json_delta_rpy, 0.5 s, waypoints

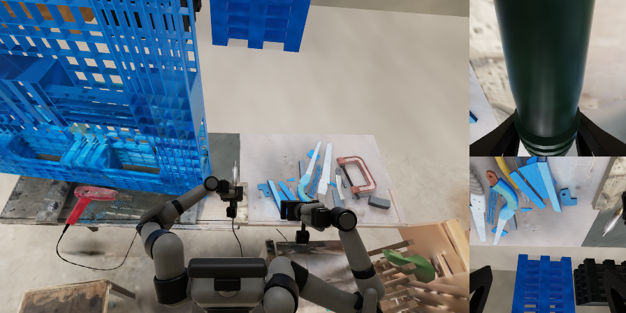R 276 -246 335, 55 2 -84, -1 100 1, 89. L 445 -16 68, 23 -11 -97, 4 99 -10, 42. Camera -133 -11 1250, 57 -1 -82, 1 -100 1

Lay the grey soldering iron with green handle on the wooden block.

{"left": {"position": {"x": 3.9, "y": -16.6, "z": 2.1}, "rotation": {"roll": -0.4, "pitch": 0.0, "yaw": 0.8}, "grip": 0.00}}
